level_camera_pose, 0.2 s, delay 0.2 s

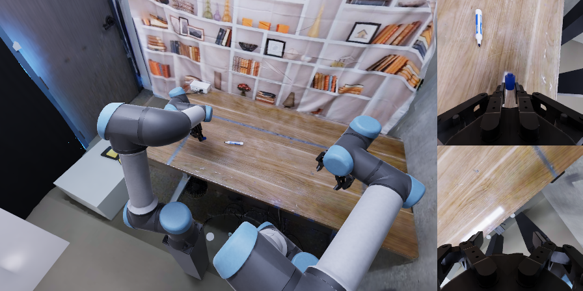R 420 743 421, 0 100 -2, 44 -2 -90, 85. L -101 947 801, 38 89 -27, -18 -21 -96, 16. Camera 1054, 0 79 62, 100 0 0
R605686355500600498544498410085 L475737450538589473482479404016

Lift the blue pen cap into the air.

L468721457563573473463497407000
